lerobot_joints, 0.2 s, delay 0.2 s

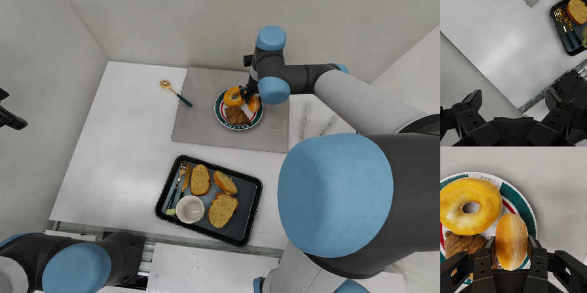R joints -171 -59 95 -126 -90 -6, 609 -80 73, 0 0 -100, 25 -97 0, 41. L joints -181 -114 103 -77 -90 40, 305 438 407, -1 -1 -100, -65 -76 1, 85. Camera 151 1 765, 34 4 -94, 12 -99 0
{"right_j1.pos": -171.1, "right_j2.pos": -58.7, "right_j3.pos": 94.9, "right_j4.pos": -126.1, "right_j5.pos": -90.1, "right_j6.pos": -6.0, "right_grip.pos": 49, "left_j1.pos": -180.5, "left_j2.pos": -114.5, "left_j3.pos": 102.6, "left_j4.pos": -77.3, "left_j5.pos": -90.4, "left_j6.pos": 40.0, "left_grip.pos": 100}

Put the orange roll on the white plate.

{"right_j1.pos": -171.2, "right_j2.pos": -57.6, "right_j3.pos": 95.3, "right_j4.pos": -127.6, "right_j5.pos": -90.1, "right_j6.pos": -6.0, "right_grip.pos": 48, "left_j1.pos": -180.5, "left_j2.pos": -114.5, "left_j3.pos": 102.6, "left_j4.pos": -77.3, "left_j5.pos": -90.4, "left_j6.pos": 40.0, "left_grip.pos": 100}
